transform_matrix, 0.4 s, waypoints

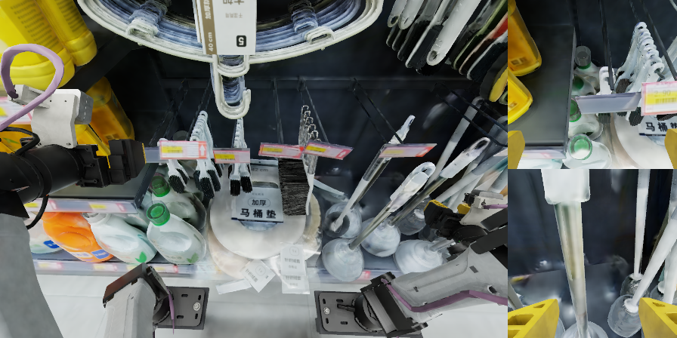R 227 -476 372, 93 -23 -29, -22 -97 5, 55. L 193 274 598, 84 -2 -55, -1 -100 1, 94. Camera -58 6 862, 63 3 -77, 3 -100 -1
right matrix: 0.292 -0.220 0.931 0.227 -0.014 -0.974 -0.226 -0.476 0.956 0.053 -0.288 0.372; gripper: 0.055
left matrix: 0.547 -0.009 0.837 0.193 0.006 -1.000 -0.015 0.274 0.837 0.014 -0.547 0.598; gripper: 0.094

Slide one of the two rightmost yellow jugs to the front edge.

right matrix: 0.595 -0.216 0.774 0.187 -0.146 -0.976 -0.161 -0.448 0.790 -0.017 -0.612 0.424; gripper: 0.056
left matrix: 0.547 -0.010 0.837 0.193 0.006 -1.000 -0.016 0.274 0.837 0.013 -0.546 0.598
